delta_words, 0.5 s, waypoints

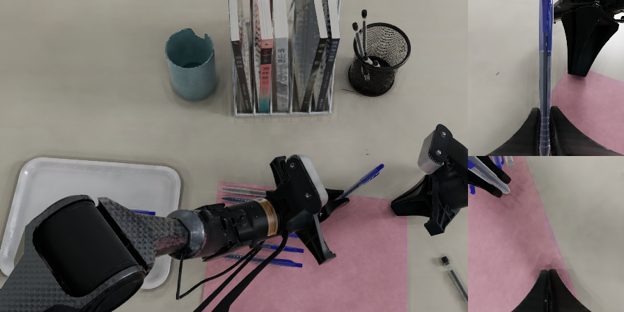R 238 839 283, -69 72 -4, 41 45 80, 0. L 136 813 285, 81 46 36, 39 2 -92, 8. Camera 853, -2 92 40, 100 2 0

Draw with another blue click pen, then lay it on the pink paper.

R right 3 down 4 near 1 tipright 1 L left 6 up 21 away 11 ccw 1 tipleft 1 close 8
